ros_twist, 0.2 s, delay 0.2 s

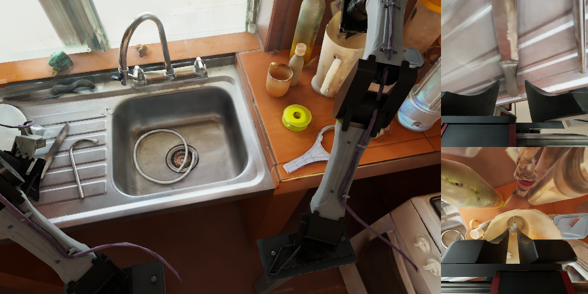R 491 -460 385, 61 -19 -77, -29 -96 0, 18. L 285 467 167, 9 -7 -99, -42 -91 3, 61. Camera -116 13 907, 51 -11 -85, -20 -98 0

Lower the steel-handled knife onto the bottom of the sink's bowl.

right_twist: {linear: {x: 0.000, y: -0.001, z: 0.002}, angular: {x: 0.00, y: 0.00, z: 0.00}}
right_gripper: {position: 0.006}
left_twist: {linear: {x: 0.000, y: 0.001, z: 0.002}, angular: {x: -0.01, y: 0.01, z: 0.00}}
left_gripper: {position: 0.061}
